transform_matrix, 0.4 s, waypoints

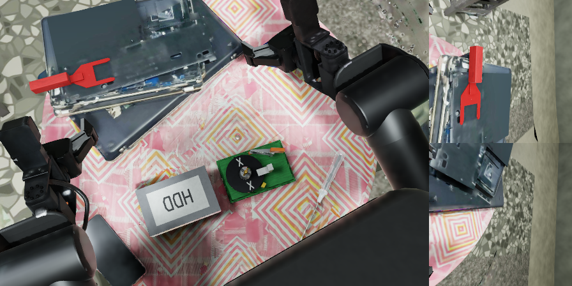R 464 -217 150, 80 14 -59, 17 -99 -1, 107. L 460 222 143, 80 -13 -59, -15 -99 1, 107. Camera 153 42 910, 19 -9 -98, -44 -90 0
right matrix: 0.579 0.168 0.798 0.464 0.092 -0.986 0.141 -0.217 0.810 -0.009 -0.586 0.150; gripper: 0.107
left matrix: 0.583 -0.152 0.798 0.460 -0.078 -0.988 -0.131 0.222 0.809 0.014 -0.588 0.143; gripper: 0.107

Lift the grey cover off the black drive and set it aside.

left matrix: 0.647 -0.458 0.610 0.415 -0.359 -0.888 -0.286 0.193 0.673 -0.034 -0.739 0.133
